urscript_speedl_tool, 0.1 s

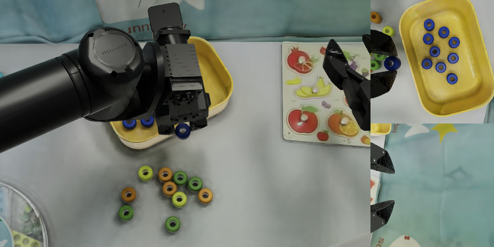R 261 633 392, -15 34 93, 99 0 16, 49. L -5 766 296, 3 100 7, 98 -4 17, 25. Camera 859, 0 93 37, 100 0 0

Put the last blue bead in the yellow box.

speedl(in_tool([0.000, 0.000, 0.000, 0.00, 0.00, 0.00]), a=5) # right
rq_move(118) # right
speedl(in_tool([0.104, 0.074, 0.011, -0.01, 0.10, -0.67]), a=5) # left
rq_move(215) # left
